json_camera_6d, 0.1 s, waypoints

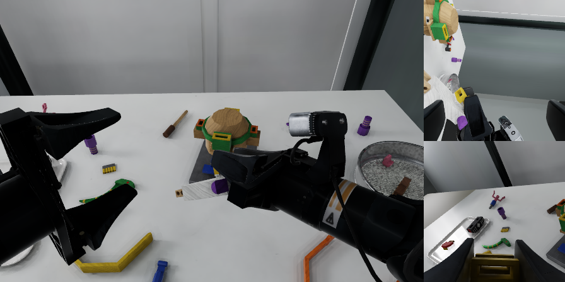R 27 22 374, -73 -32 61, 66 -5 75, 33. L -101 19 300, 65 -43 63, -1 -83 -56, 92. Camera 470, -1 -76 -65
{"right": {"position": [0.027, 0.022, 0.374], "rotation": [0.210, -0.946, -0.246, 0.656, -0.050, 0.753], "gripper": 0.033}, "left": {"position": [-0.101, 0.019, 0.300], "rotation": [-0.763, -0.356, 0.540, -0.011, -0.828, -0.560], "gripper": 0.092}}

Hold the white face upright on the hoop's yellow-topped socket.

{"right": {"position": [0.018, 0.014, 0.370], "rotation": [0.335, -0.939, -0.080, 0.578, 0.138, 0.804], "gripper": 0.000}, "left": {"position": [-0.102, 0.021, 0.301], "rotation": [-0.765, -0.365, 0.530, -0.003, -0.822, -0.570], "gripper": 0.092}}
